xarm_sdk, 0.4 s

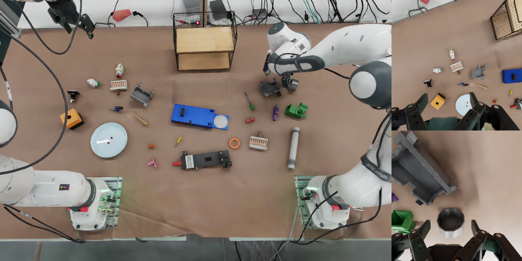R 564 -454 55, -16 -47 -87, 95 -31 -1, 83. L 574 487 398, -1 5 -100, -28 -96 -5, 83. Camera -57 34 1055, 33 2 -94, -1 -100 -2
right.set_servo_cartesian([564.2, -453.8, 54.6, -179.3, 30.0, 72.5])
right.set_gripper_position(850)
left.set_servo_cartesian([574.4, 487.2, 398.1, -177.2, 1.7, -16.0])
left.set_gripper_position(850)

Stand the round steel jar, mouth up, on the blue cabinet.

right.set_servo_cartesian([558.3, -463.0, 41.5, -179.7, 29.9, 72.1])
